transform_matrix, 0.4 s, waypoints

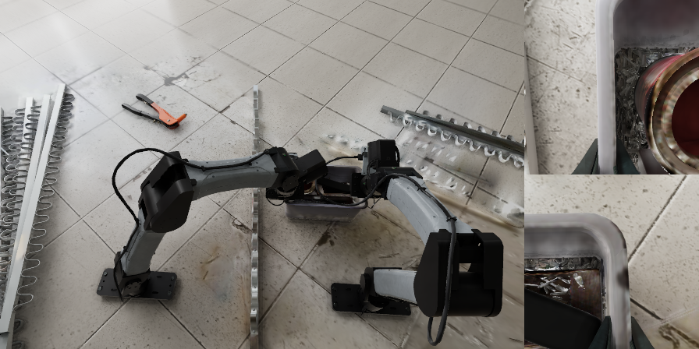R 296 -304 95, 47 -5 -88, -1 -100 5, 10. L 271 -74 91, 40 -4 -91, -1 -100 4, 8. Camera -171 -26 828, 56 2 -83, 6 -100 1
right matrix: 0.883 -0.006 0.469 0.296 0.017 -0.999 -0.045 -0.304 0.469 0.048 -0.882 0.095; gripper: 0.010
left matrix: 0.915 -0.006 0.403 0.271 0.011 -0.999 -0.039 -0.074 0.403 0.040 -0.914 0.091; gripper: 0.008

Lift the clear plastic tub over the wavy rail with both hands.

right matrix: 0.869 0.053 0.492 0.313 0.037 -0.998 0.041 -0.287 0.493 -0.017 -0.870 0.081; gripper: 0.000
left matrix: 0.907 0.062 0.416 0.273 0.056 -0.998 0.027 -0.055 0.417 -0.002 -0.909 0.075; gripper: 0.000
